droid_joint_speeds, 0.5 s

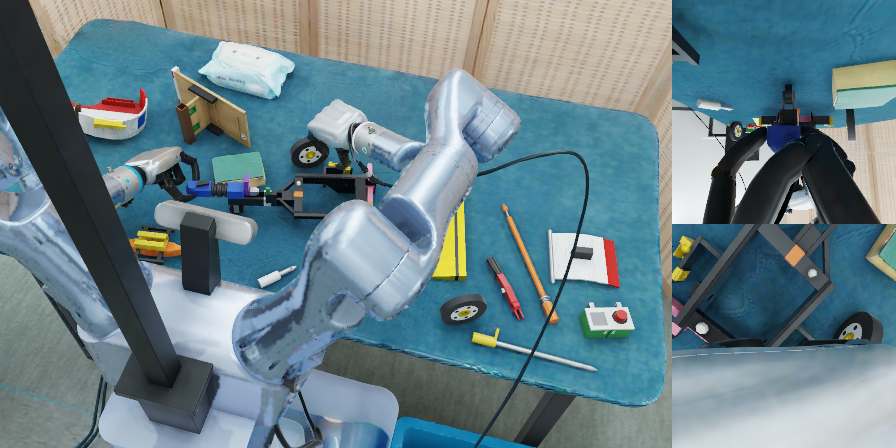R joints 75 -85 -6 -68 -80 41 -3, 468 -49 115, -7 13 -99, 51 86 7, 30, tips -8 97 115, -25 120 141, -25 80 84, -39 82 69, -57 80 62. L joints -47 -88 9 -106 32 83 11, 356 189 71, 16 -82 -55, 98 18 1, 27, tips 26 93 114, 56 115 139, 46 80 85, 53 84 62, 67 80 48. Camera -353 -277 1058, 57 15 -80, 27 -96 1

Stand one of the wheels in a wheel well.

[0.26, -0.22, 0.22, 0.27, 0.94, -0.44, -0.20, 0.66, 0.000, 0.000, 0.000, 0.000, 0.000, 0.000, 0.000, 0.000, 0.000, 0.000, 0.000, 0.000, 0.000, 0.000, 0.000, 0.00, 0.00, 0.00, 0.00, 0.00, 0.00, 0.00, 1.00, 0.000, 0.000, 0.000, 0.000, 0.000, 0.000, 0.000, 0.000, 0.000, 0.000, 0.000, 0.000, 0.000, 0.000, 0.000]
